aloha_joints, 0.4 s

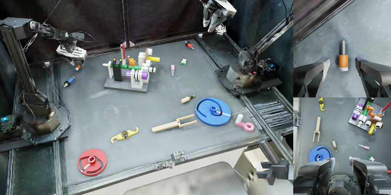R joints -9 -34 9 4 92 -7, 16 -237 350, -1 38 -93, 100 1 0, 28. L joints 64 9 31 -2 34 11, 342 297 28, 21 -15 -97, -58 -81 -1, 42. Camera -712 228 864, 64 -19 -74, -29 -96 0
[1.123, 0.158, 0.545, -0.042, 0.598, 0.193, 0.70, -0.148, -0.602, 0.166, 0.067, 1.608, -0.121, 0.47]

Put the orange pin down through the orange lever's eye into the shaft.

[1.122, 0.180, 0.551, -0.045, 0.591, 0.199, 0.69, -0.148, -0.602, 0.166, 0.067, 1.608, -0.121, 0.47]
